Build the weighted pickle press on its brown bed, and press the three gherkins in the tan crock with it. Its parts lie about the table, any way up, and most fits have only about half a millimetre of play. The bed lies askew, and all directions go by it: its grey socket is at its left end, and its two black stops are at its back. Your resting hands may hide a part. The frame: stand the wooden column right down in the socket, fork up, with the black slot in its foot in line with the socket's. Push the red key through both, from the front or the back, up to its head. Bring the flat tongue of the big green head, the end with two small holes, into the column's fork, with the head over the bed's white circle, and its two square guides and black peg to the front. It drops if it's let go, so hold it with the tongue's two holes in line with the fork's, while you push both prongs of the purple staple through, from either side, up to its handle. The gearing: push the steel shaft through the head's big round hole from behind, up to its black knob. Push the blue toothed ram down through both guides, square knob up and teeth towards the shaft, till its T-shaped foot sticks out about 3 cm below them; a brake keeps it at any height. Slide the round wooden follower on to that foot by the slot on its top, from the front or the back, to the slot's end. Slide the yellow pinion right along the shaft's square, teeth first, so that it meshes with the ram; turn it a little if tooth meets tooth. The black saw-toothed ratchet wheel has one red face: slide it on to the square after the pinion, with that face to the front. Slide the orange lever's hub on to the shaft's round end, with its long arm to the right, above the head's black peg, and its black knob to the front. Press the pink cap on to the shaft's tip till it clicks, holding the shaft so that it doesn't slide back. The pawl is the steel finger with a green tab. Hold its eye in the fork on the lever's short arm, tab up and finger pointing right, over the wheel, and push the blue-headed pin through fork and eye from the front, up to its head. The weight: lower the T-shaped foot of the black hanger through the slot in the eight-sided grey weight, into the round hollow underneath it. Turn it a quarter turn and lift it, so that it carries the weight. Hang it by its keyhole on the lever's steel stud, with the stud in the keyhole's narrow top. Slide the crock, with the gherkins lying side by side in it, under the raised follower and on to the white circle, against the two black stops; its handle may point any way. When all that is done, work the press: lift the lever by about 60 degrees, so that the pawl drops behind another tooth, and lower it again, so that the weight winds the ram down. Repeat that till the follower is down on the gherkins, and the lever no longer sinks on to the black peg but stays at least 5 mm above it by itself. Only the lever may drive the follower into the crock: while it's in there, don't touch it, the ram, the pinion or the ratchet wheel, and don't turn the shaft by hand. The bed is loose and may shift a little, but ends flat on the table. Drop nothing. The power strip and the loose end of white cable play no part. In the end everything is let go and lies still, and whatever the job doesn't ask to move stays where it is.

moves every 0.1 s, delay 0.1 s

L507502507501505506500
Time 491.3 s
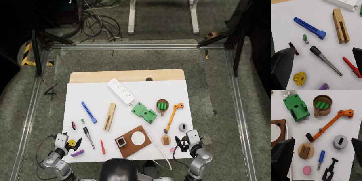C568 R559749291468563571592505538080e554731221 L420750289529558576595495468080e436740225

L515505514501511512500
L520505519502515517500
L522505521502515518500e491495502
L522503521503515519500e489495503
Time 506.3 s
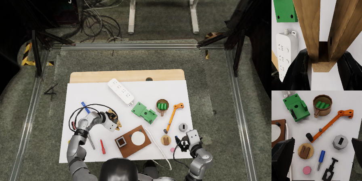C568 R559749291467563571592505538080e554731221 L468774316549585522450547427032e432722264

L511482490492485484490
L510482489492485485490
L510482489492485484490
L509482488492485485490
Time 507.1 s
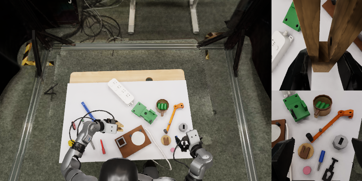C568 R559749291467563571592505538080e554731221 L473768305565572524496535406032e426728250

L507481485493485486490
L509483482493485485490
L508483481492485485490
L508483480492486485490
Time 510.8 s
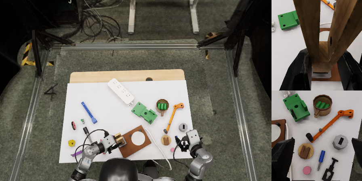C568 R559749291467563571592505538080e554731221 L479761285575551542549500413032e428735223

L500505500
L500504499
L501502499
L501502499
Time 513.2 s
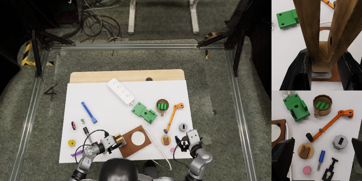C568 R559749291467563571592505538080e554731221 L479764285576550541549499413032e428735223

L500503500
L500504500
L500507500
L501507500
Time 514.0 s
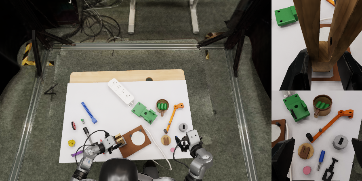C568 R559749291467563571592505538080e554731221 L479768285576550541548499412032e429736223

L501507500
L501507500
L501507500
L500507499
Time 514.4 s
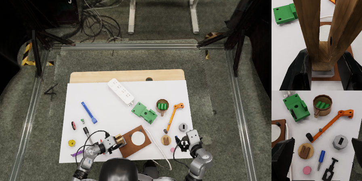C568 R559749291467563571592505538080e554731221 L479770285576550541548499412032e430736223

L500507499
L501507500
L501508500
L500508500
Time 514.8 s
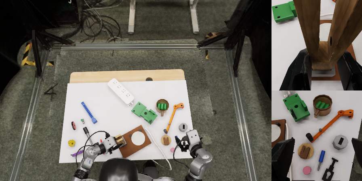C568 R559749291467563571592505538080e554731221 L479773285576551541548499412032e430737223

L500504499
L501502499
hold
hold
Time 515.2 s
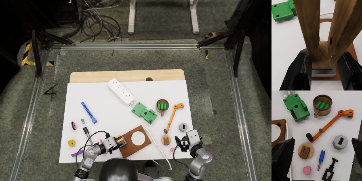C568 R559749291467563571592505538080e554731221 L479773285576550541548500412032e431737223

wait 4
L500501499499500500520
L500501500499500500520
L491495495499500500517
L481489491
L476487491502505505500
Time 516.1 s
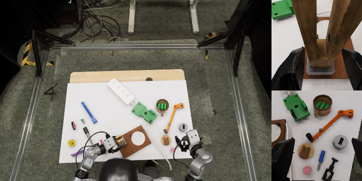C568 R559749291467563571592505538080e554731221 L477774283576552539547498412050e429736222

L478487495505511508500
L484493498507515511500
L488498500507516512500
L490502501507517513500
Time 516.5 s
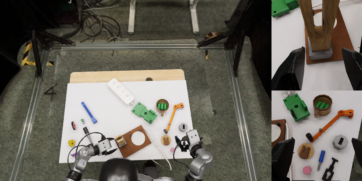C568 R559749291467563571592505538080e554731221 L471770281575558531533508406050e424732223

L489505499506517514500
L489506498506517514500
L488505499506517515500
L488505499506517515494
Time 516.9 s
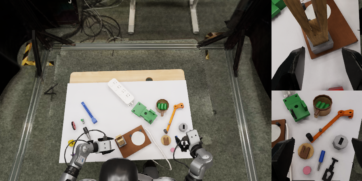C568 R559749291467563571592505538080e554731221 L468772280571568519510517402050e421729228

L488505500506517514494
L488506500506516514492
L487506500507516514500
L487505500507516515494
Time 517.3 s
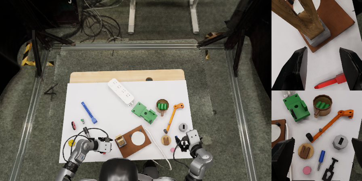C568 R559749291467563571592505538080e554731221 L466774279562578510486523404041e419727233

L487505501507517515500
L487504501506517515500
L487504501506517514500
L486505501506516515500
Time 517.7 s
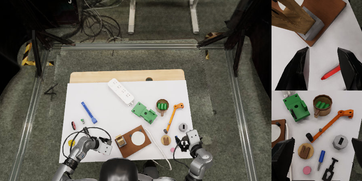C568 R559749291467563571592505538080e554731221 L463776279550586503462525411038e418725236

L486505502507516515500
L486504502507517515500
L487503502507517514500
L487503502507517514500
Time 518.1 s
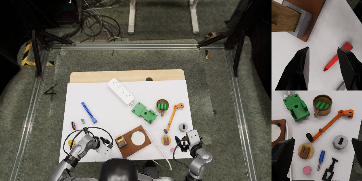C568 R559749291467563571592505538080e554731221 L459778278536593500440523423038e418724240

L487503502507517514500
L486503503507517515500
L486503503507517515500
L486503503507517515500
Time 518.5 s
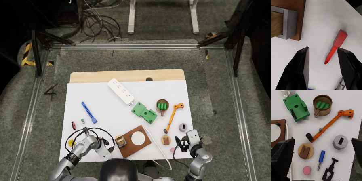C568 R559749291467563571592505538080e554731221 L456779277521598499422516439038e418723242

L487502503508517515500
L487502504508516514500
L486503504508516514500
L488506505506512511500
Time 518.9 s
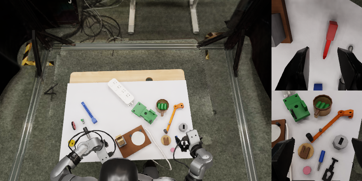C568 R559749291467563571592505538080e554731221 L453781277505600504410507458038e418723244

L491507505504507508500
L494507506503503505500
L495506506503502503500
L495506507503502502500
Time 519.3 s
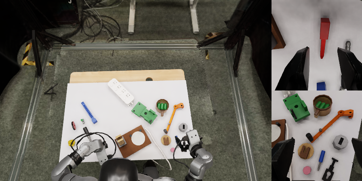C568 R559749291467563571592505538080e554731221 L451784277499600506406501466038e419724245

L495506506502502502500
L496506506502501502500
L496502506
L497500506
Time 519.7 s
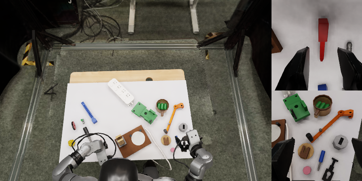C568 R559749291467563571592505538080e554731221 L451787277497600507405500468038e419724245

L497498506
L497498506
L497498506
L497498505
L497498506
L497497506
L497497505
L497498505
L497497505
L497498505
L497498505
L497498505
L497497505
L497497505
L498498505
L498498505
L498498505
L498498505
L498498504
L498498503
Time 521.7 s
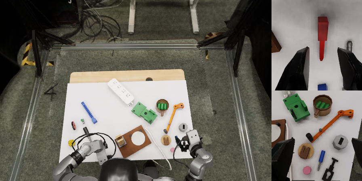C568 R559749291467563571592505538080e554731221 L450786278497600507405500468038e420724245

L498498503
L499499502
L499499502
L499502503
L499504503501500501500
L499506504
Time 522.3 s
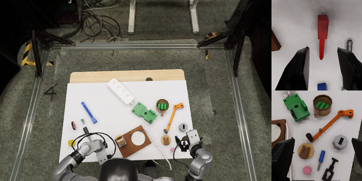C568 R559749291467563571592505538080e554731221 L450787279497600508405499468038e420725245

L499507502
L499508502
L499508501
L500508501
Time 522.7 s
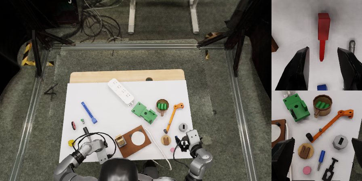C568 R559749291467563571592505538080e554731221 L450789279496600509405499468038e421726246

L500506501
L500507501
L499507501
L499508501
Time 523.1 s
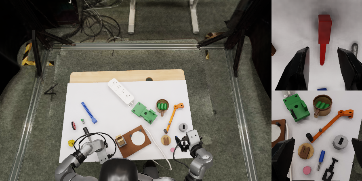C568 R559749291467563571592505538080e554731221 L450792279496600509405499468038e422727246

L499508501
L499506501
L500504501
hold
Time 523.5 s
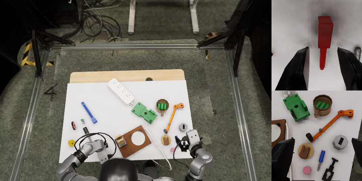C568 R559749291467563571592505538080e554731221 L450794279496600509405499468038e422727246

L500500500500501500463
L500500500500500500463
L500500500500500500477
L500500501500500500494
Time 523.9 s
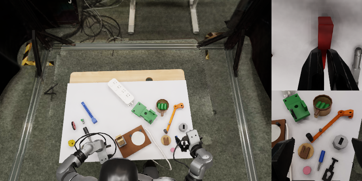C568 R559749291467563571592505538080e554731221 L450794279496600509405499468008e422727246

L500500500500500500494
L500500500500500500494
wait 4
L500487501
L501473501
L505456509497497496494
L510446517494493492494
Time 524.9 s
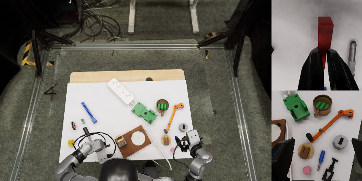C568 R559749291467563571592505538080e554731221 L449787281495600508405498468008e421724248

L512444521490489488494
L512447520488487486494
L512452519486486485494
L512455518486485485494
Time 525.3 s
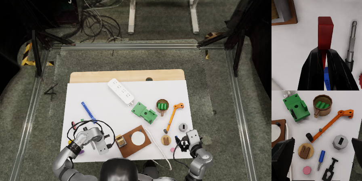C568 R559749291467563571592505538080e554731221 L453769289508600498411506456008e421718255

L515458517485485485494e506479522
L518460516486484485494e507479522
L522462513485484486494
L526464509484484486494
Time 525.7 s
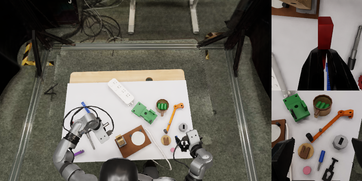C568 R559749291467563571592505538080e554731221 L458755295524596486421510440008e423712262

L538462506485485486494
L544462503485485488494
L546471496488488491494
L544479492492492494494
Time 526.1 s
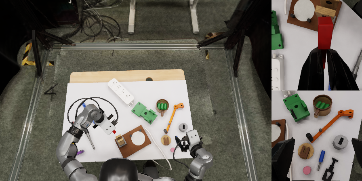C568 R559749291467563571592505538080e554731221 L472744297539589476433510426008e427708268

L541484491495494496494
L541489488499497499494e512486511
L539496485502498502494e513485512
L536502481502500504494
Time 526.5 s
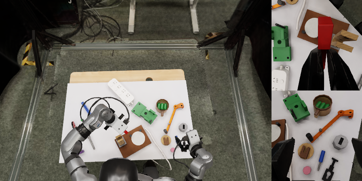C568 R559749291467563571592505538080e554731221 L486741293541588477436510424008e433707272

L531513478504502506494
L526518479508504508494
L519520483510504509494
L513524485512505509494e517498507
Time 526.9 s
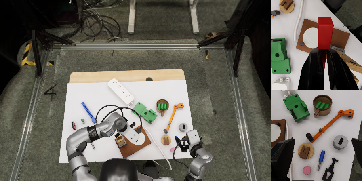C568 R559749291467563571592505538080e554731221 L496747284531592478431506428008e438706275

L507528486513505510494e517499505
L502525488511505509494
L499527489511505509494
L497530491513506509494
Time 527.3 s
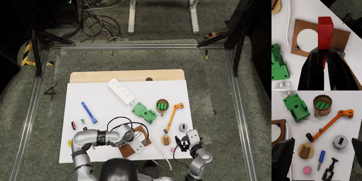C568 R559749291467563571592505538080e554731221 L497757278518597487425505434008e444707277

L497528491512506508494
L494529491512506508494
L493531491512506508494
L493532490512506507494
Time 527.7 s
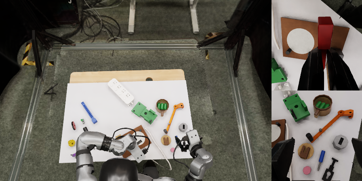C568 R559749291467563571592505538080e554731221 L495768273507600498419504442008e449711277

L491533491511506507494
L491530492510505506494
L492527494509504506494
L493522497509503505494
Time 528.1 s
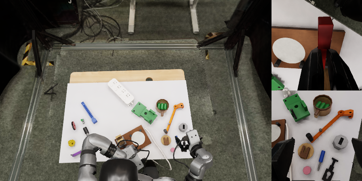C568 R559749291467563571592505538080e554731221 L492779268498600506414502448008e454716275

L495515500507502503494
L496512503505502502494
L496510505504501501494
L497510504504502500494
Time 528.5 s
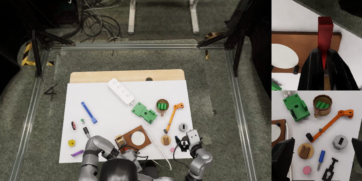C568 R559749291467563571592505538080e554731221 L489784267494599512414500450008e456719274

L498508503503502500494
L499507503503502500494
L499506504503501500494
L499506503503501500494
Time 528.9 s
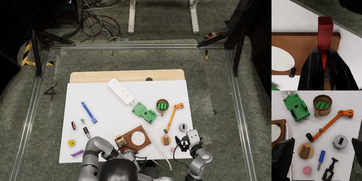C568 R559749291467563571592505538080e554731221 L487787267493599514413500451008e456720273

L500506503
L501504503
L503501503
L503500502
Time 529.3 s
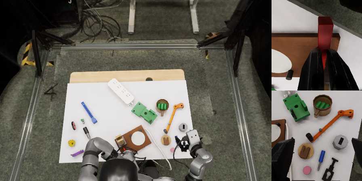C568 R559749291467563571592505538080e554731221 L487788268492599515413500452008e456721273

L503499502
L503499502
L503499502
L503499502
L503499502
L502500502
L501500502
hold
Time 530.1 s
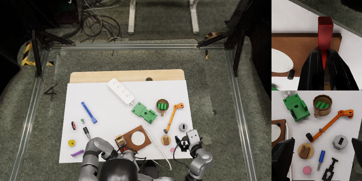C568 R559749291467563571592505538080e554731221 L487788268493599516412501452008e456721273

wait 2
L500500503502500501494
L498500506503500502494
L498500505502500502494
L498500504
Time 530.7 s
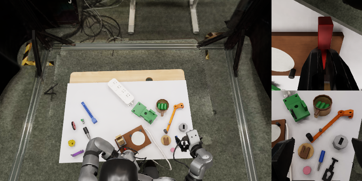C568 R559749291467563571592505538080e554731221 L487788269492598518412502452008e456721273

hold
hold
hold
L499499502
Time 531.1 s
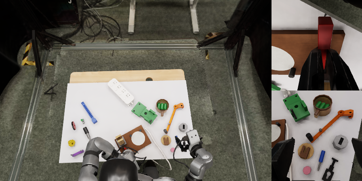C568 R559749291467563571592505538080e554731221 L487788269492598518412502452008e456721273

L498499502
L498500503
L498500503
L498500502500499501494
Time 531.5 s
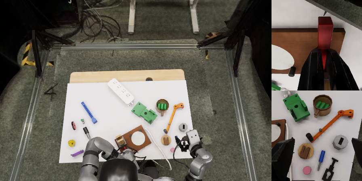C568 R559749291467563571592505538080e554731221 L486788270492598518412501453008e456720273

L498499503
L497499505
L497499507
L496499508
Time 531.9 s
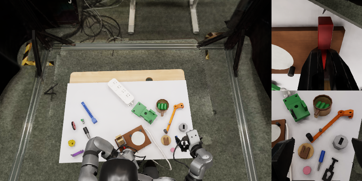C568 R559749291467563571592505538080e554731221 L486788270491598517411500453008e456720273

L495499510
L500500500500500500494
L500500500
hold
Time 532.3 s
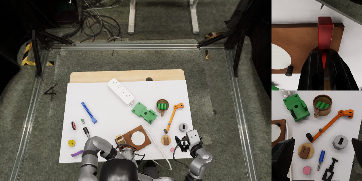C568 R559749291467563571592505538080e554731221 L485789271491598517412500453008e455719273

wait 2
L500499501
L500499502
L500499503
L500499504501499500494
